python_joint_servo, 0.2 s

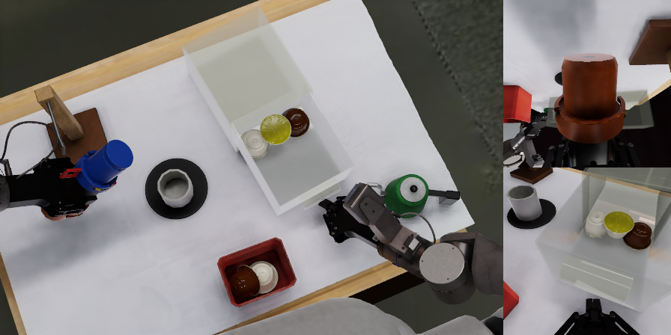R joints -3 64 -72 -101 40 -20 -26, 275 -204 39, 72 40 -57, 48 -88 0, 0. L joints -78 41 121 -61 122 19 53, 441 158 138, -3 -73 -68, 100 -3 -1, 48. Camera 97 9 1214, 24 -10 -97, -39 -92 0
right.servo_j([-0.048, 1.123, -1.251, -1.757, 0.692, -0.345, -0.455])
right.gripper.move(0.000)
left.servo_j([-1.355, 0.717, 2.109, -1.064, 2.121, 0.332, 0.920])
left.gripper.move(0.048)

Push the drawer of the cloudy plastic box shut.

right.servo_j([-0.005, 1.096, -1.232, -1.737, 0.721, -0.305, -0.423])
left.servo_j([-1.356, 0.717, 2.109, -1.064, 2.122, 0.332, 0.920])
left.gripper.move(0.034)
